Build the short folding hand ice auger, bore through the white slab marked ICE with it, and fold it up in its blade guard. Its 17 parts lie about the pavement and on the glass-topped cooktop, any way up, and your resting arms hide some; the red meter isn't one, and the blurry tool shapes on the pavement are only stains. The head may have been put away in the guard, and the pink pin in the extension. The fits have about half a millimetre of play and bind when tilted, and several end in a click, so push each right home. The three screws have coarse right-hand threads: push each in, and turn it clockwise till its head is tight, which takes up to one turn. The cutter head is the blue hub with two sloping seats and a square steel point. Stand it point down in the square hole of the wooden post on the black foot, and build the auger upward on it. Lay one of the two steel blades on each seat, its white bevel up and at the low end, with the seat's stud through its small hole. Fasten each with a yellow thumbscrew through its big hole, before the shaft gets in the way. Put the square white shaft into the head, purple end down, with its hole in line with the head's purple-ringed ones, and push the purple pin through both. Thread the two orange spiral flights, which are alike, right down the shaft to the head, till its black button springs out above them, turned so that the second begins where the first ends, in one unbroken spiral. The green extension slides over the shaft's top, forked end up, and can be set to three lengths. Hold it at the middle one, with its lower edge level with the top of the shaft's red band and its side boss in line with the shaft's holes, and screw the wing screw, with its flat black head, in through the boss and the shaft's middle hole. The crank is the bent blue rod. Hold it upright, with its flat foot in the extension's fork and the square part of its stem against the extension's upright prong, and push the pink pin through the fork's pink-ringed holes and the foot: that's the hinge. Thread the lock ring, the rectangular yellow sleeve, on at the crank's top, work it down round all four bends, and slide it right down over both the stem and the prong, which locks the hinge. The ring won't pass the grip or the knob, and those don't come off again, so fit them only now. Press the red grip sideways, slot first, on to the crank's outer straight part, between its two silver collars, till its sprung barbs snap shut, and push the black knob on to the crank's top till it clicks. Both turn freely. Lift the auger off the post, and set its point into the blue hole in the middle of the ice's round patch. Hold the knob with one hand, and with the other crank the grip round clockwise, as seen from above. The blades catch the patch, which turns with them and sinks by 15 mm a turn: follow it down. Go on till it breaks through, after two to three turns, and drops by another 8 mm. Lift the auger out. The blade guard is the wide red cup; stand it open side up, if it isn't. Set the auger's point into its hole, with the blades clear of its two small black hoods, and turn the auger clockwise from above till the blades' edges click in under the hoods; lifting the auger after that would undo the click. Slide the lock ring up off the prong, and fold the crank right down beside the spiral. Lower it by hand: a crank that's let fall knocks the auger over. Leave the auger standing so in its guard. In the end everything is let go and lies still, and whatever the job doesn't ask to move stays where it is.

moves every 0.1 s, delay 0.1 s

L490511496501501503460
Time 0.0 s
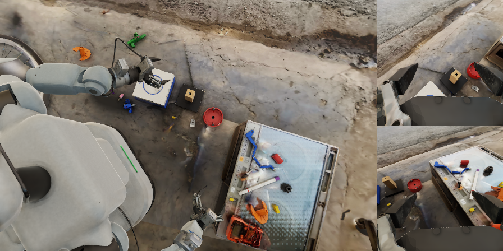C584 R530721206555557561574500433102e403673125 L476720337575555535543498410102e330684319

L480522493501501505460
L474528490501502506464e485467517
L481521491501502505483e492468523
L480522491501502506494
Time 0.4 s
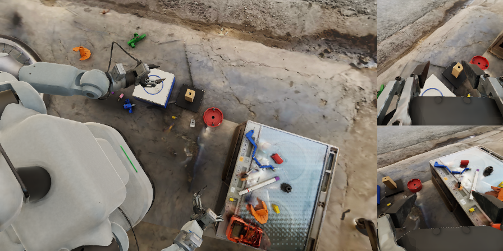C584 R530721206555557561574500433102e403673125 L470727335573559535542502409060e326677321

L477525490501502506500
L473529490501502507500
L480523492500501506500e498483511
L481522492501501505500e500484512
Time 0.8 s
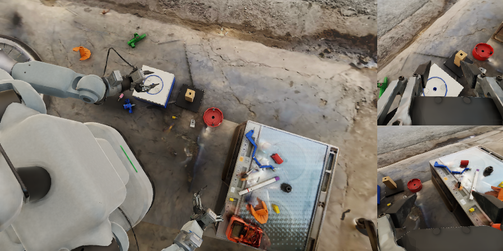C584 R530721206555557561574500433102e403673125 L461736332569564535540507409057e323669324

L478524492502502506500
L473530490501502507500
L480522493501501505500
L479523492501501506500
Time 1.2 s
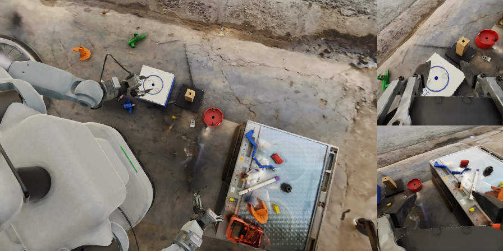C584 R530721206555557561574500433102e403673125 L453744329565568535537511408057e322665327

L477525492501501506500
L473529490501501507500
L480521493501501505500
L480522492500501505500
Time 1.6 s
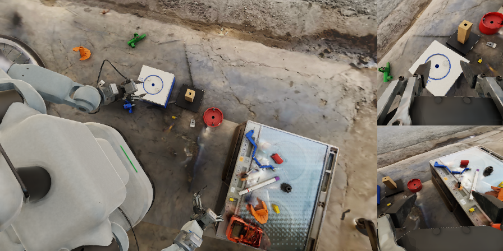C584 R530721206555557561574500433102e403673125 L444753326560572535535516408057e321664326

L477525492501502506500
L472529490501502507500
L479521492501501505500
L479521492501501505500
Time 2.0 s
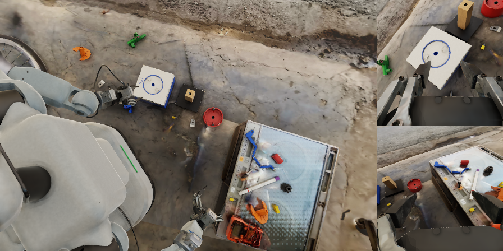C584 R530721206555557561574500433102e403673125 L436762323555575535531520407057e320663325

L477525492501501506500
L473529490501501507500
L480521493501501505500
L479521493501501505500
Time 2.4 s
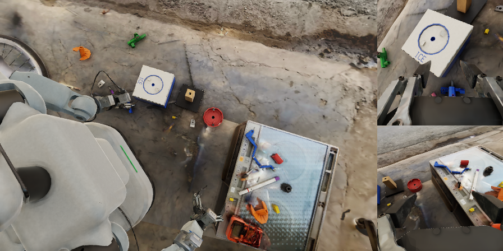C584 R530721206555557561574500433102e403673125 L428771320550579536528524407057e319665323

L476524492502502506500
L472529489501502507500
L479522492500501505500
L479521493501501505500
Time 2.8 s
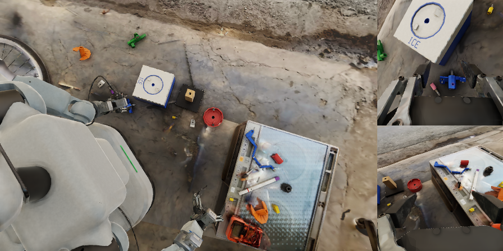C584 R530721206555557561574500433102e403673125 L419780317545581536525528407057e318667320

L477524492502501506500
L473527490501501507500
L481520494501501504500
L485517496501501504500
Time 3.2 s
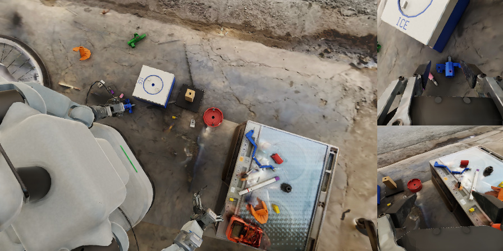C584 R530721206555557561574500433102e403673125 L410789313540584537521531407057e318669317

L486516496501501504500
L488514496501501503500
L489511497
L492509498501501502500
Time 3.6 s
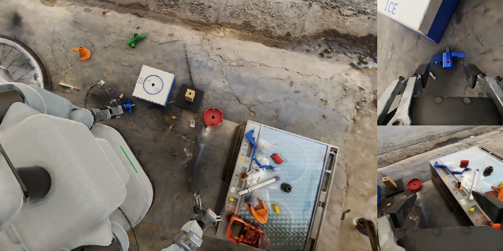C584 R530721206555557561574500433102e403673125 L405795312536585537519533407057e318671315

L493508498
L495506497e503503502
L495506498500500502500e503503503
L495506499
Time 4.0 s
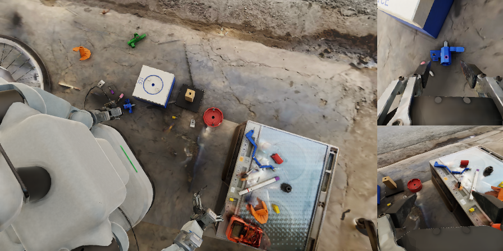C584 R530721206555557561574500433102e403673125 L402797311535586538517534407057e318672314

L496505499501501501500
L496504499
L498503499
hold
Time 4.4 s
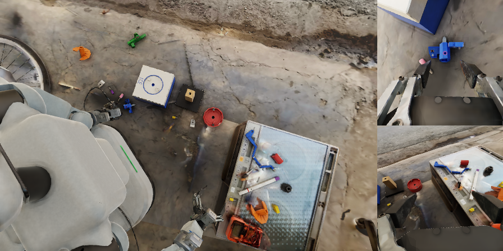C584 R530721206555557561574500433102e403673125 L400799310534586538516535408057e318673314

hold
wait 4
L503508503500500501491
L504514506500500501491
L503512506500499501494
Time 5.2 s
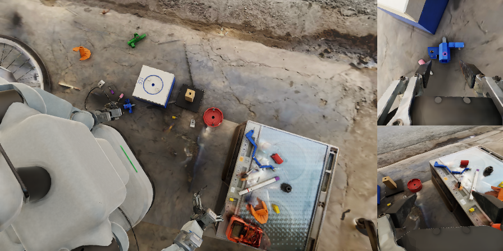C584 R530721206555557561574500433102e403673125 L401801311533586538516535407052e319674314

L502510505
L503509504
L502509505
L501506503
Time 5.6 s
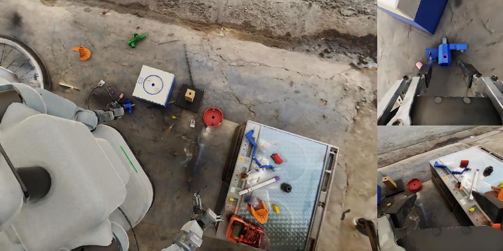C584 R530721206555557561574500433102e403673125 L403805313532587538516535408049e321677313

L501505503
L502506503
L501504502
hold
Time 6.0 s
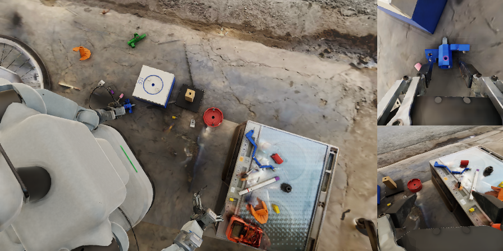C584 R530721206555557561574500433102e403673125 L403808314532587538516535408049e321679313

Le502500505
Le502500505
hold
hold
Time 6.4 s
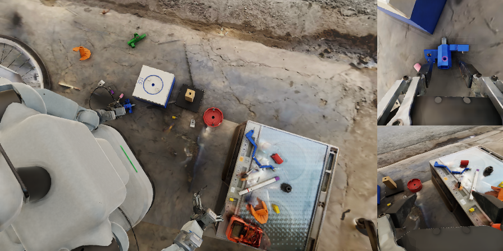C584 R530721206555557561574500433102e403673125 L403808313532587538516535408049e322679313

L499499502
hold
hold
hold
